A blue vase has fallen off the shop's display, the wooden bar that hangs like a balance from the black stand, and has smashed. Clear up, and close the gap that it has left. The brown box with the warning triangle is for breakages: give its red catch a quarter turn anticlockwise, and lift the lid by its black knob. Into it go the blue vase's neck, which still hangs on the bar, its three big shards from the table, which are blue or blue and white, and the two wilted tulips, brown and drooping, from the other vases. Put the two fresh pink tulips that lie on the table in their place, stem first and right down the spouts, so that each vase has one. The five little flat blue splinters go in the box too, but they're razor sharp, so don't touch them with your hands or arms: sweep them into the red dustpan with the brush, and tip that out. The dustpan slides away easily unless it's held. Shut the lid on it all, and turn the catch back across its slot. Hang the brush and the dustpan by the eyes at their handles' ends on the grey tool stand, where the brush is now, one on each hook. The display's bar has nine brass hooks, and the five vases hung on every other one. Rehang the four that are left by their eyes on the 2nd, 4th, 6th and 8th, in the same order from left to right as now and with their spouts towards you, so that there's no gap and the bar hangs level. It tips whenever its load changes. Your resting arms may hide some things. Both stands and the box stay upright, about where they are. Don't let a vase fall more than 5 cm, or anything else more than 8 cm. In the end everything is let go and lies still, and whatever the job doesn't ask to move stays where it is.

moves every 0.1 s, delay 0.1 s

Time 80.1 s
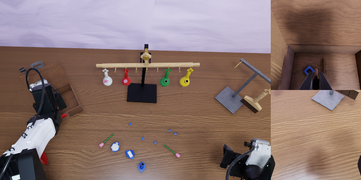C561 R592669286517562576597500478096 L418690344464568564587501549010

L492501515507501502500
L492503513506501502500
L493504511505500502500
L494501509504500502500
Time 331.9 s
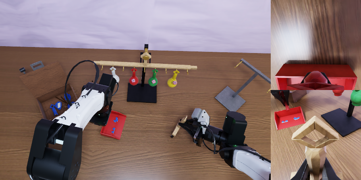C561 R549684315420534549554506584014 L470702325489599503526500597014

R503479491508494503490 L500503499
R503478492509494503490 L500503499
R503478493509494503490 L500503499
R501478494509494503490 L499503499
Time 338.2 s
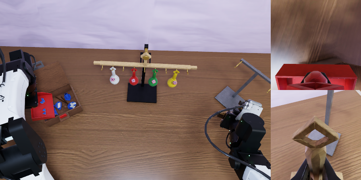C561 R603670324542544579588500453014 L401680334457590496474492596014

R537486503500531498490 L502481504494495521490
R539486502500531498490 L503478503494496521490
R539489504500526498490 L505478502495496522490
R535491506501521498490 L504479501496496521490
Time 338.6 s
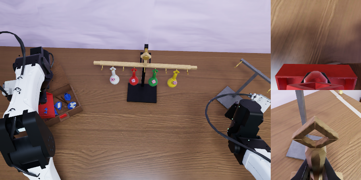C561 R612668327561545565573498432014 L404678336441580488474495596014

R528494504501515498490 L502481500498496517490
R523495504501510498490 L502482500498496517490
R519495506502506498490 L504482501498496518490
R515493506502505498490 L502483500498497515490
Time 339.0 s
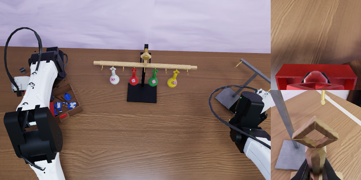C561 R619670328567546558567497425014 L407676337430569483472495596014

R513493507503503498490 L500485498499498511490
R511491509504502497490 L496484495500498507490
R511491510504502497490 L495483496501499505490
R511492511504502498490 L495485497501499503490
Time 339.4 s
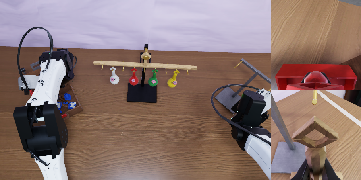C561 R621672329568547556565496424014 L409676337425564482472494596014

R511491511504501498490 L496486498
R511490512504501498490 L496487498
R509490510504501497490 L497491498
R507489509504500497490 L498494498
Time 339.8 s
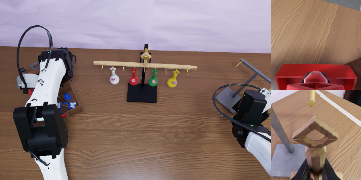C561 R623673331569547556564497424014 L408674337424562482472494596014

R506488507503500497490 L498495498
R505488506503501497490 L499495499
R505489505503501498490 L500495500
R505489505503501498490 L500495500
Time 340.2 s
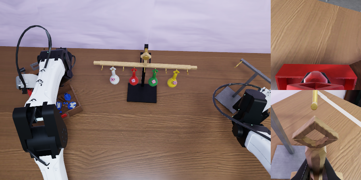C561 R623672331569546556565497424014 L407673337424562481472494596014

R505490504503501498490 L500496500
R504493503 L500496500
R502497501 L501497500
hold
